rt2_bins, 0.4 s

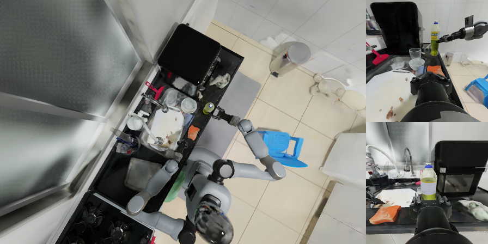R 236 -553 250, 96 0 -27, 0 -100 0, 53. L 280 -303 168, 4 -91 -42, -100 -4 0, 0. Camera 310 -274 1572, 4 -7 -100, -87 -50 0

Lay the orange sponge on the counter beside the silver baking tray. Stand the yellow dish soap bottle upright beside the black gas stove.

0 129 130 132 128 128 128 221 128 129 132 128 128 128 255
